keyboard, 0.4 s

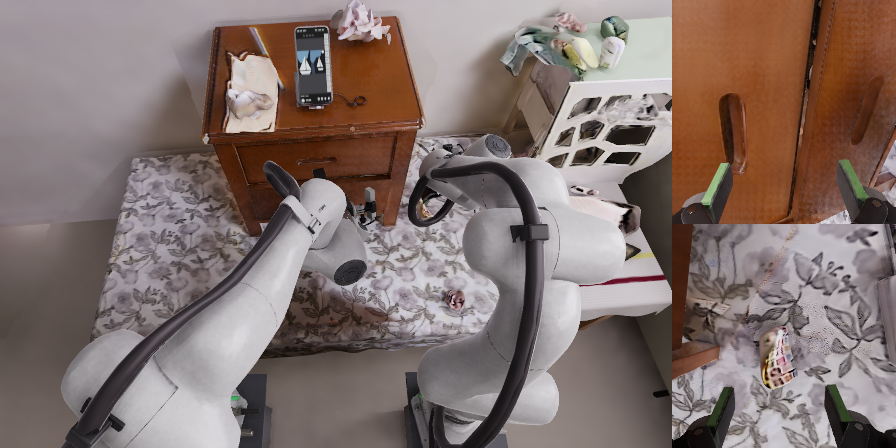R 299 1068 682, -21 96 19, 95 15 27, 80. L -52 866 592, -21 42 88, 13 91 -40, 91. Camera 1187, -1 87 48, 100 1 0

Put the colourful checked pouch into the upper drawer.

R> r1 s1 L> r2
